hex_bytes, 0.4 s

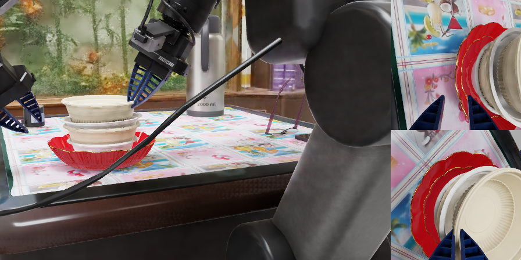R -113 97 834, -50 86 -2, -83 -47 31, 5. L -293 134 787, 33 71 63, 81 -55 20, 25. Camera 222, 0 18 98, 100 0 0

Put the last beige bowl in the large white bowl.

7ED7BA8497E58057F8C5B800800800800800800C01
